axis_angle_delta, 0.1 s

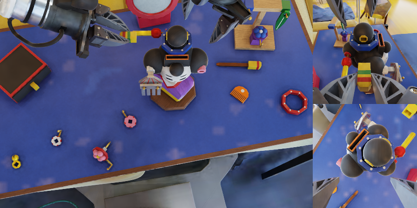R 442 -120 453, -14 28 -95, 85 52 3, 71. L 449 41 439, -12 -81 -57, -99 14 1, 17. Camera 78 31 1036, 34 -5 -94, -15 -99 0

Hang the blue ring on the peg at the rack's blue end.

right position: 0.0 1.8 0.3; rotation: -0.63 -0.02 0.78 3.2; gripper: 7.7
left position: 0.0 0.0 0.0; rotation: -0.06 -0.16 0.99 0.1; gripper: 0.0
